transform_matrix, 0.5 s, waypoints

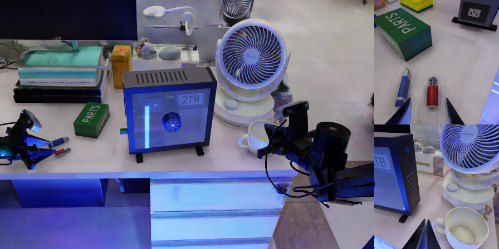R 406 -207 176, 83 52 -18, 53 -85 1, 0. L 397 360 40, 62 -64 -46, -72 -69 -2, 35. Camera -246 -40 699, 77 4 -64, 9 -99 5
right matrix: 0.152 0.531 0.834 0.406 0.102 -0.848 0.521 -0.207 0.983 0.006 -0.183 0.176; gripper: 0.000
left matrix: 0.306 -0.724 0.618 0.397 -0.346 -0.690 -0.636 0.360 0.887 -0.019 -0.461 0.040; gripper: 0.035

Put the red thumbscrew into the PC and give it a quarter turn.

right matrix: 0.152 0.531 0.834 0.406 0.101 -0.848 0.521 -0.207 0.983 0.005 -0.182 0.176
left matrix: 0.300 -0.735 0.608 0.408 -0.335 -0.678 -0.654 0.346 0.893 -0.008 -0.450 0.009
